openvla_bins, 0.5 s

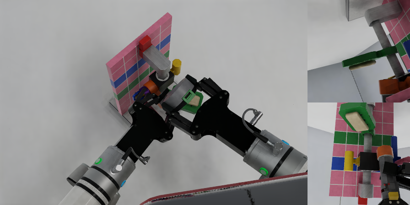R 46 -10 597, -75 -54 40, -64 74 -21, 54. L 26 -3 663, 57 -67 47, -73 -68 -9, 22. Camera 831, 0 -36 -93

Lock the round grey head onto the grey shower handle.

128 128 127 128 129 134 55 128 128 128 128 128 128 0
